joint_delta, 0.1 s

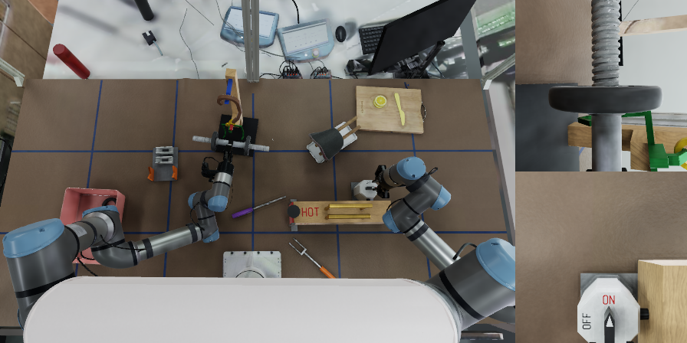R joints 56 -101 121 -81 125 134, 387 -527 184, 0 1 -100, -100 0 0, 30. L joints -21 -129 -66 -156 -37 -142, 597 95 114, 95 -14 -28, 27 -4 96, 25. Camera 146 -32 1460, 23 0 -97, -1 -100 0

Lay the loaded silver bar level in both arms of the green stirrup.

R500500500500500500501 L486483524490491500475
